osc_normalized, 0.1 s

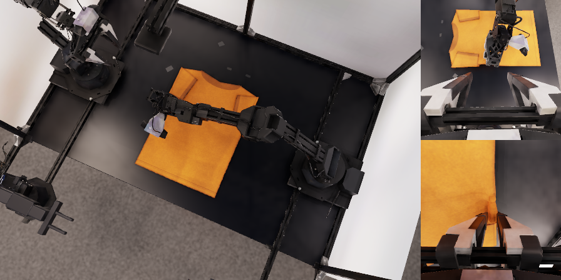R 6 150 39, 27 28 -92, 2 96 30, 12. L -3 282 330, 0 -70 -71, -100 0 1, 55. Camera -354 -192 1281, 23 10 -97, 40 -91 0

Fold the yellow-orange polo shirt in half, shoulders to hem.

[-0.001, -0.058, 0.134, 0.050, 0.004, 0.002, 1.00, 0.000, 0.000, 0.000, 0.000, 0.000, 0.000, -0.83]
